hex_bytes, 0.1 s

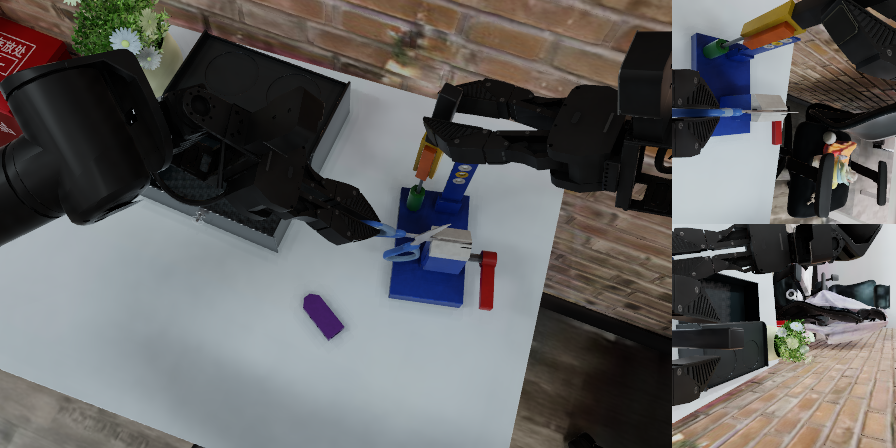R 113 504 328, -80 41 44, 49 0 87, 32. L 34 619 250, 72 68 -11, -15 -1 -99, 7. Camera 771, 0 93 38, 100 0 0

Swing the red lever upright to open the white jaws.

8008027FB8098037F9A0F800800800800800800FFF
